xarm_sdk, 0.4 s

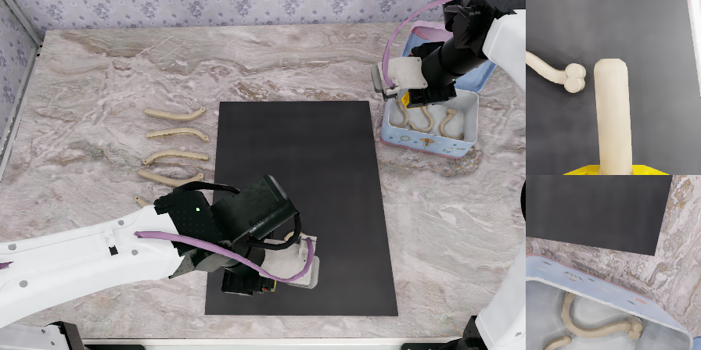R 456 -252 123, 27 22 -94, 93 18 32, 20. L 138 1 78, -4 -38 -92, -99 16 -2, 11. Camera 1 -1 704, 44 2 -90, 0 -100 -2
right.set_servo_cartesian([456.1, -252.3, 123.2, 161.3, -9.1, 103.8])
right.set_gripper_position(184)
left.set_servo_cartesian([137.6, 1.0, 78.4, -179.0, -22.3, -99.5])
left.set_gripper_position(103)

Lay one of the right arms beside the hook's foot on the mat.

right.set_servo_cartesian([471.6, -273.9, 106.8, 163.0, -6.1, 99.0])
right.set_gripper_position(187)
left.set_servo_cartesian([137.8, -15.1, 82.7, -180.6, -21.5, -100.3])
left.set_gripper_position(0)
